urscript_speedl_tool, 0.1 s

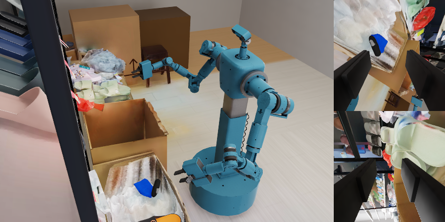R -261 1067 2067, -82 9 -56, 7 100 6, 32. L 63 1118 1043, -77 57 29, -54 -82 20, 45. Base. Camera 1992, 0 56 83, 100 0 0

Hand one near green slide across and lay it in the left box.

speedl(in_tool([0.000, 0.000, 0.000, 0.00, 0.00, 0.00]), a=5) # right
rq_move(141) # right
speedl(in_tool([0.000, 0.000, 0.000, 0.00, 0.00, 0.00]), a=5) # left
rq_move(101) # left
set_base([0.051, 0.000, 0.00])
